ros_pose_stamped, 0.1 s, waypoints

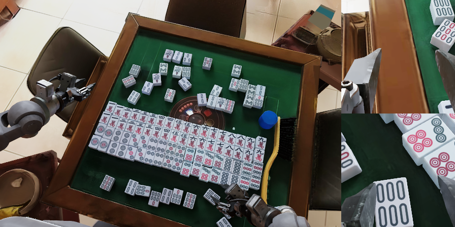R 294 -262 47, 29 57 -77, 89 -45 0, 51. L 549 300 131, 81 -14 -57, -17 -99 0, 44. Camera 148 -132 992, 38 10 -92, 26 -96 0
right_pose: {position: {x: 0.2936, y: -0.2617, z: 0.0472}, orientation: {x: -0.801, y: -0.496, z: -0.287, w: 0.175}}
right_gripper: {position: 0.0513}
left_pose: {position: {x: 0.5486, y: 0.3004, z: 0.1306}, orientation: {x: 0.884, y: -0.076, z: 0.460, w: 0.039}}
left_gripper: {position: 0.0438}

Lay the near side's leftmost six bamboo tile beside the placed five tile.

right_pose: {position: {x: 0.2745, y: -0.2700, z: 0.0373}, orientation: {x: -0.799, y: -0.501, z: -0.280, w: 0.177}}
right_gripper: {position: 0.0525}
left_pose: {position: {x: 0.5488, y: 0.3010, z: 0.1308}, orientation: {x: 0.884, y: -0.075, z: 0.461, w: 0.039}}
left_gripper: {position: 0.0445}
